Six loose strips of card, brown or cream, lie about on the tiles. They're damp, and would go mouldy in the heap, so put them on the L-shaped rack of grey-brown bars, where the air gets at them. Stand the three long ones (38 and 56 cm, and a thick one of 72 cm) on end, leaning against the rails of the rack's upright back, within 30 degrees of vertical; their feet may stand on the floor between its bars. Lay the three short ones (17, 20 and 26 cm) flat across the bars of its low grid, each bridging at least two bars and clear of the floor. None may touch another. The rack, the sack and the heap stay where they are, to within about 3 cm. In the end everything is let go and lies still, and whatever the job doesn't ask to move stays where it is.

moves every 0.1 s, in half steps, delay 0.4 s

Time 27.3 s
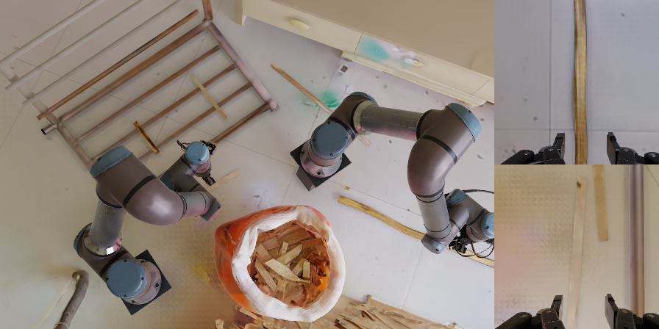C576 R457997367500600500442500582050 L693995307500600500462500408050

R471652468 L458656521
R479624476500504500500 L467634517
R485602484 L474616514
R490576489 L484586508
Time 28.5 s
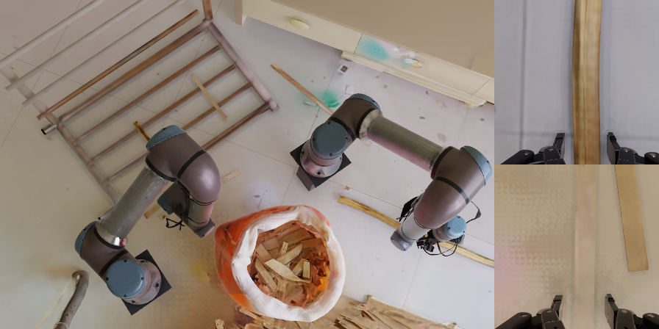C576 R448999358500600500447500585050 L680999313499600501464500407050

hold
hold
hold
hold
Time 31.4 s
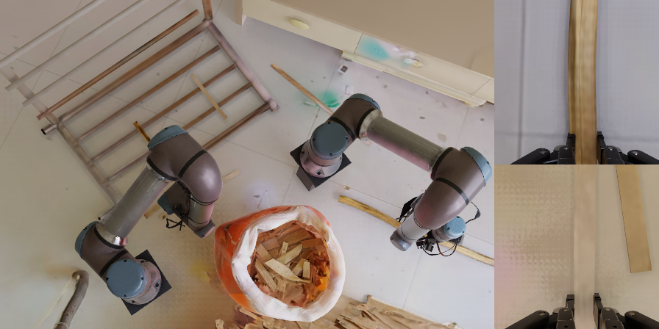C576 R448999358500600500448500585023 L680999313499600501464500407025

R500452500 L502434500
R501428502 L506398501499500498490
R496396507500498498490 L513360530497502495490
R489372512502496499490 L521332558494504492490
R466364531508488494490 L528330605493506488490
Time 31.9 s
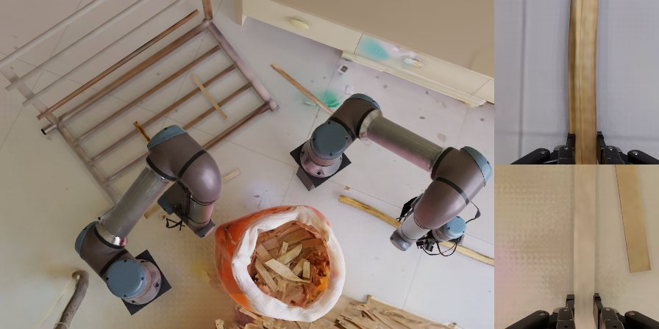C576 R448999358500600500448500585023 L680999313499600501464500407025

R444364544511482490490 L532336641492508484490
R419380565517474488490 L524354674490506481490
R399396579524468487490 L517370695489504479490
R386412588529464489490 L497384709488498481490
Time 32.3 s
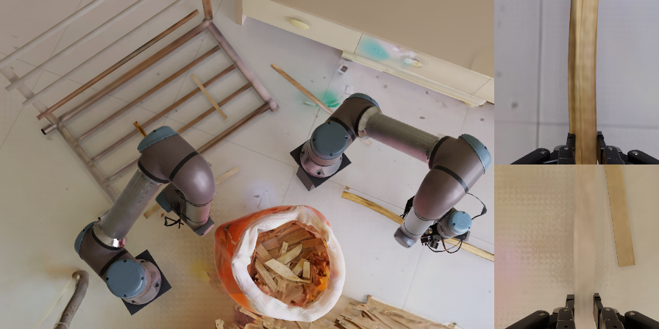C576 R448999359500600500447500585023 L681999316501600499463500407025

R379420594533462491490 L480394715488494483490
R376424598536460494490 L456404718487488485490
R375426602538458497490 L436410715487482487490
R375426604541456500490 L417416710486476489490
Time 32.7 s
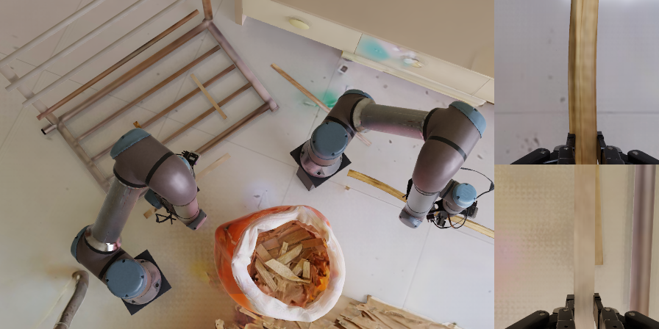C576 R440999366505600507439497579023 L685999335508600495461499408025

R375426604543456500490 L401420707484470490490
R374426606545454500490 L386424701483466492490
R372428605547454501490 L376426694483462492490
R370428605547454501490 L364430690483458492490
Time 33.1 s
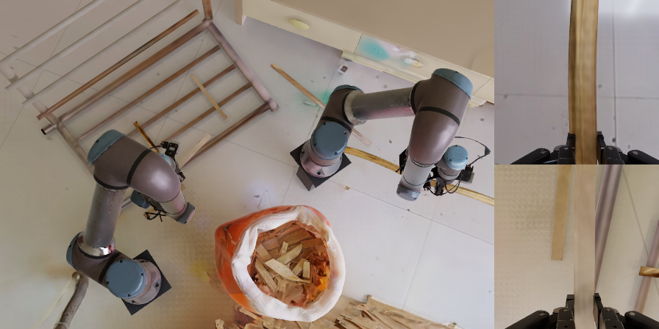C576 R425999378505597522427489567023 L681997361514599491464496407025

R370430605547454501490 L357432684483454492490
R369432602547454501490 L352434681484452490490
R367434600547454501490 L349436678484450490490
R367432600547454501490 L345438675488446489490
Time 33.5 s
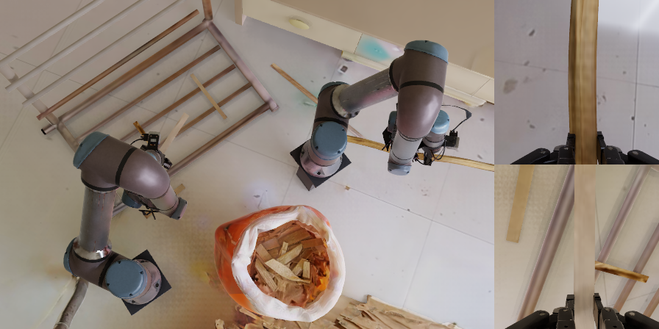C576 R411998390499592540416478549023 L668988385519597487477491403025

R368432598548456499490 L339440674491444487490
R367432600548456499490 L335440668493442486490
R367434600548456499490 L331440665497442485490
R365438601550454498490 L324442660502440484490
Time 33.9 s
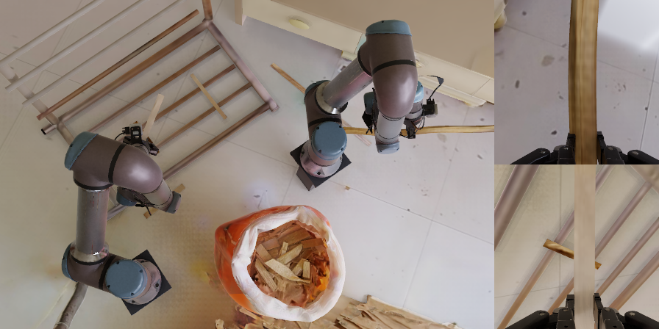C576 R395990403489582556409470527023 L651980408526595484496485401025

R365444601552454498490 L319442654504440484490
R362454603557452495490 L311442646508438483490
R360464602559450494490 L305444638512438484490
R361478601563450493490 L297444628516436485490
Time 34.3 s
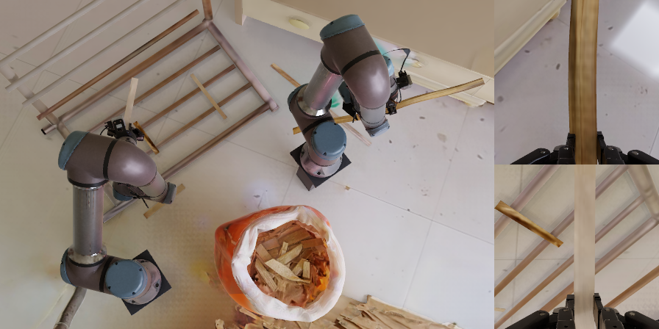C576 R379982415478570568406467504023 L632973429534593489518482403025

R362492597568450491490 L291446619520434486490
R370506590568454490490 L285448607523432489490
R375516583568456490490 L281448600525432491490
R393520571562462490490 L275448590528430494490
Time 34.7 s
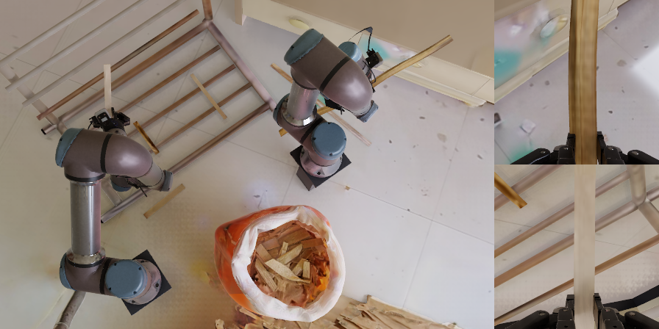C576 R363975428465553577407470478023 L611966447542591501541482410025

R406522558556468491490 L271448581532430495490
R428520543543476492490 L267448572533430498490
R447518531532482493490 L263446563533430500490
R467512519521488497490 L261446554532430504490
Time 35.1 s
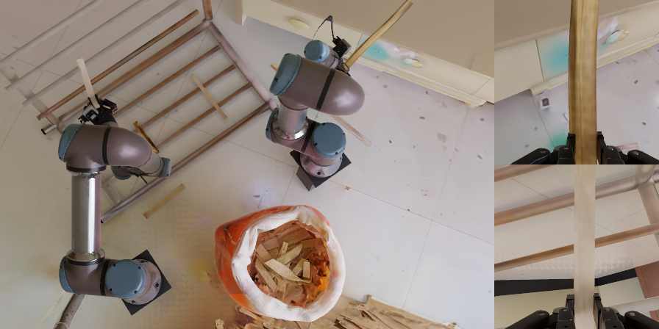C576 R348975440451533581413483453023 L586960461543588521563487424025

R479508509513494497490 L258446547532430505490
R489506504506496499490 L258444541532432505490
R494504501 L257442537531432507490
R496504499 L258442533529434507490
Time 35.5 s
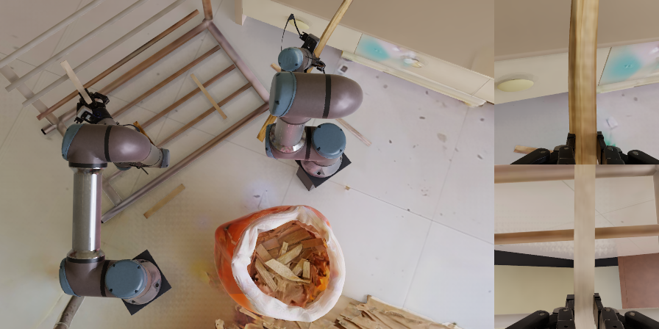C576 R338977446443519580419497442023 L558954470535583543583495444025

R498504500 L256440530527436506490
L257440528527438506490
L257440526527442506490
L257442526527444506490
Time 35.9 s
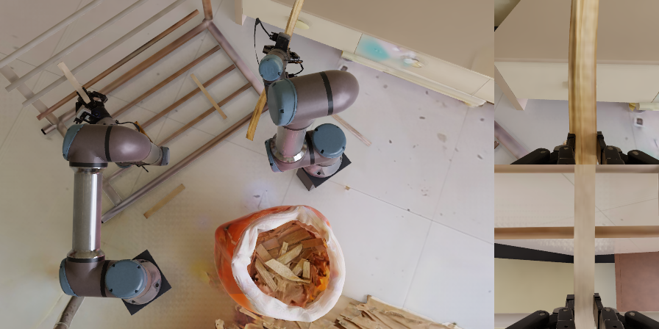C576 R337977447441516579420499440023 L530948476518577562595502469025

L256444524527444506490
L256448524527446506490
L254450522527446506490
L254458522532448505490
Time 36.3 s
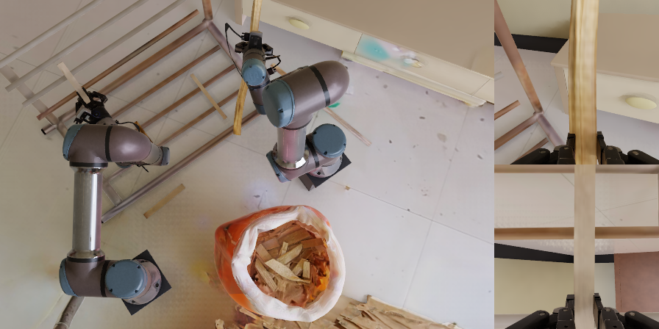C576 R337978447441516579420499440023 L505942480501570571599506492025

L252464521534450506490
L253474519537450507490
L253484519540450505490
L258496516544452506490
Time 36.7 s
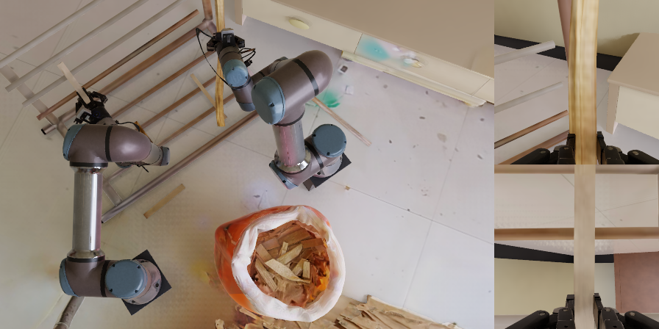C576 R336978446441516579420499440023 L476935484482562577598509516025

L264506514546454507490
L292514512544460506490
L317518508541466508490
L361518504534474506490
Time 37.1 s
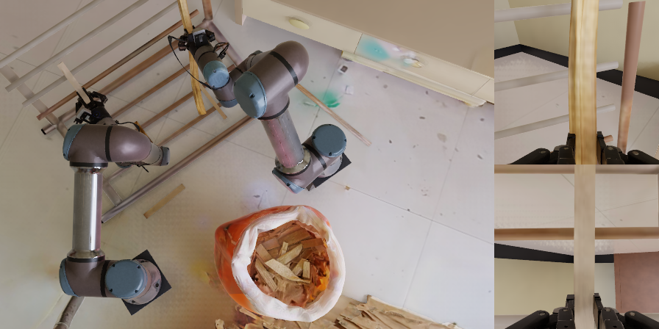C576 R337978446441516579420499440023 L443931487462548579592507539025

L397516502526480504490
L434512501518488502490
L461506499510492502490
L478504499506496501490
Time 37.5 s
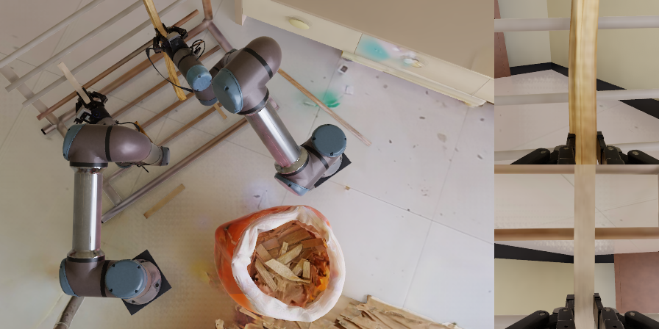C576 R337978446441516579420499440023 L417932490448532579583500555025

L488500497
L493500496
L497500497
hold
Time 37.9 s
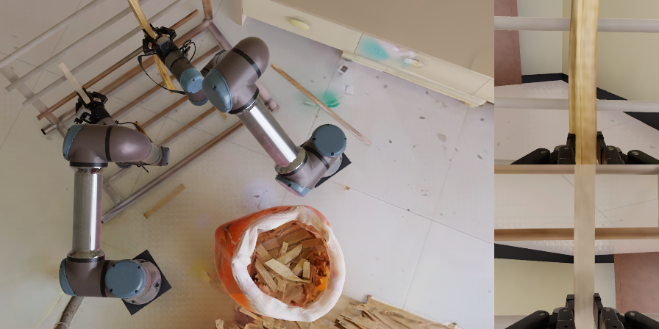C576 R337978446441516579420499440023 L408933490442525578580497560025

hold
hold
hold
hold
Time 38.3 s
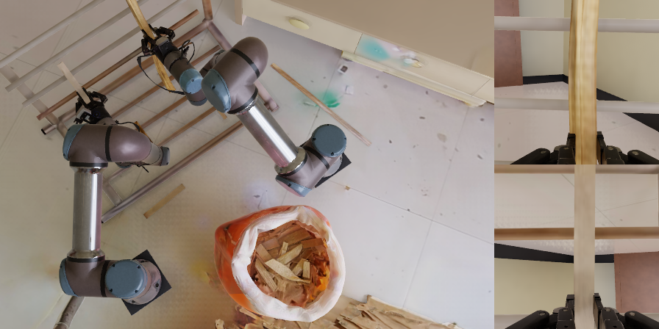C576 R337978446441516579420499440023 L407934490442524578579496561025

hold
R500510500 L499510498
R500520500 L499520498
R498548501 L496546499
R496574501499500498490 L496570501
R490588506495500495490 L492584506497500497490
R487594509491500494490 L489590510
R484582515488500491490 L486580515493500496490
R481570518486500489490 L485568519493500496490
R484550517488500491490 L485550519493500496490
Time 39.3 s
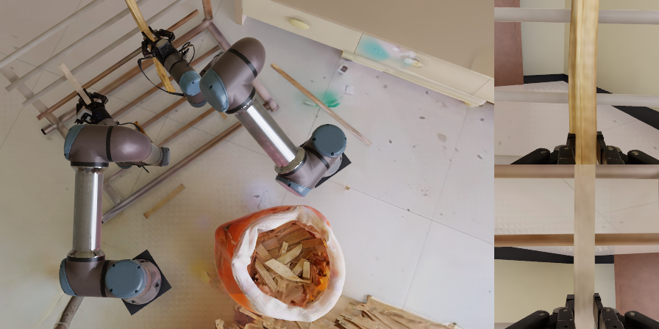C576 R336982447441516579420500440023 L406938490442524578579496561025

R486534515490500491490 L487534520493500496490
R491522510493500494490 L492522515
R495514505495500497490 L495512511
R497506503 L500506508
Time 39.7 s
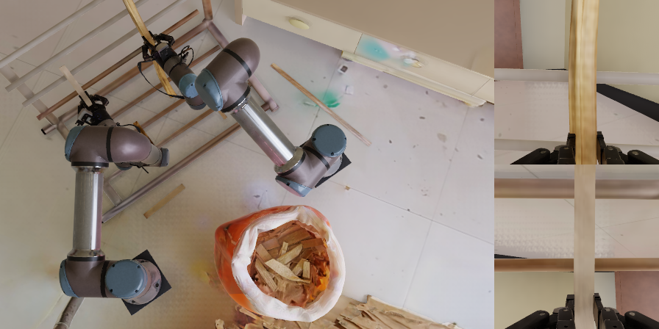C576 R335991448441521578420500440023 L404948491442526577579496561025

L501504506
L503502505
L501502504
L501502504
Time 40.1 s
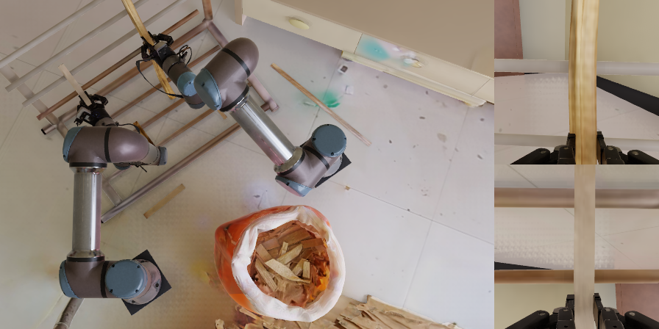C576 R333995450442526577420500440023 L403951492442529576579497561025

L501500502
L503500503
L503500503
L503500503
L503500503
L503500503
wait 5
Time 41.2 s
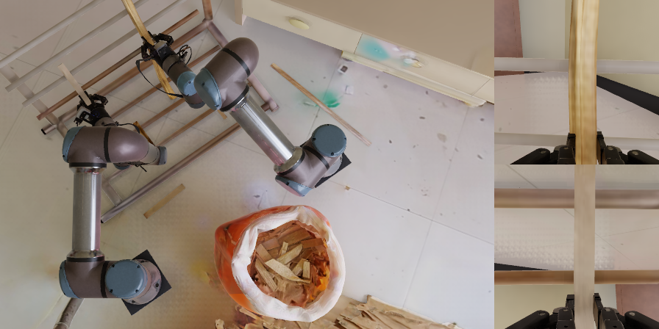C576 R333995450442526577420500440023 L403952493442529576579497561025

hold
R500500500500500500527 L498498500500500500525
R500500500500500500527 L498500500500500500525
R506498493500500500527 L504496491500500500525
R511496486500500500527 L513492480500500500525
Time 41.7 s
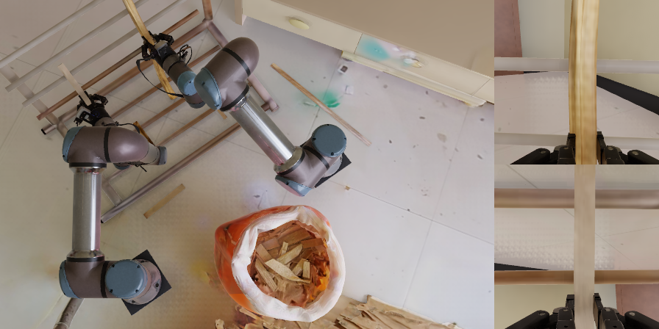C576 R333995450442526577420500440023 L403952493442529576579497561025

R529490464500500500521 L538482453500500498525
R545484447500500500505 L560472428500500498511
R568482422494504501500 L605468414492500490500
R585480401490508500500 L645468407484498482500
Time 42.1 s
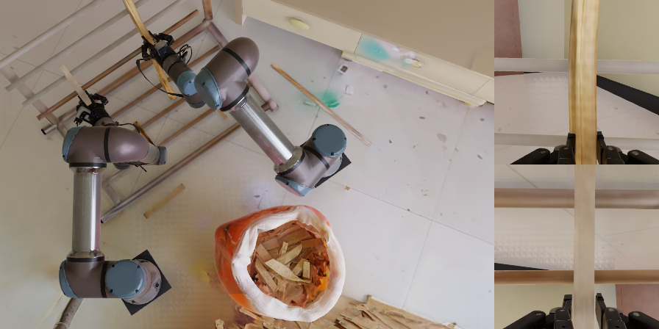C576 R333995450442526577420500440037 L404951493442529576579497561032

R602492391477518501500 L682476420474498471500
R612504385465526502500 L709484435466496461500
R620518383452534503500 L725494445461496458500
R624530384444542503500 L735498453457498455500
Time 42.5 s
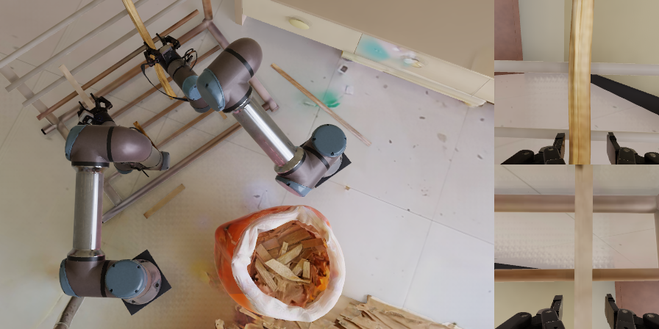C576 R338993444442527577420499440050 L410948486443531576579497561050

R629538383437546504500 L741502457455498454500
R629544383436550503500 L742504459455500454500
R629546381436550503500 L742508459457500457500
R629548381434552503500 L742510459456500459500
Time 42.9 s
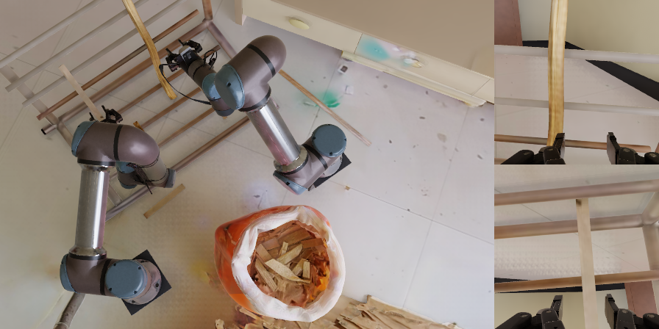C576 R349993433448534578416494447050 L430946479447545571578493562050

R629548381436552503500 L740510459458500461500
R627548380436554503500 L740512459459500464500
R628550378436554501500 L738512458461502466500
R626550378436554501500 L739512456462502468500
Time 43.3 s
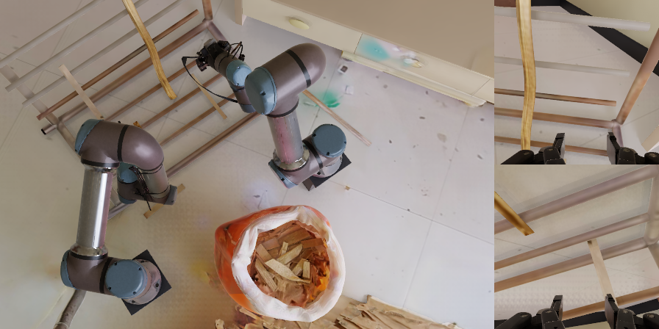C576 R366998417464556575407480470050 L463945474459569560576490564050

R624550375438554502500 L737510456464502471500
R624548375438554502500 L737508454464502471500
R622548375440556502500 L736506451463502473500
R622548375440556502500 L736504451463502473500
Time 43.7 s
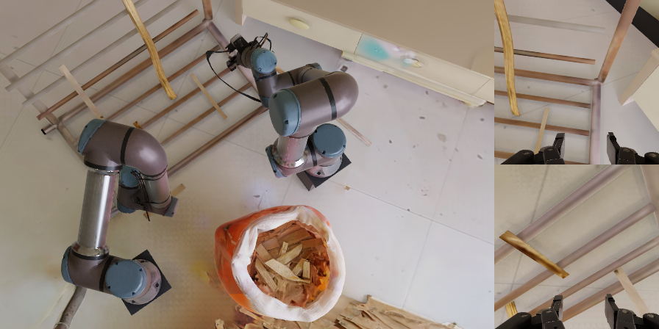C576 R381999404479574563403474498050 L492946470471584547575489566050

R620548374440556500500 L735502447464502477500
R620550374440556500500 L733498445464502477500
R616554377442554501500 L734492443465502481500
R611556380444552501500 L732490440465502483500
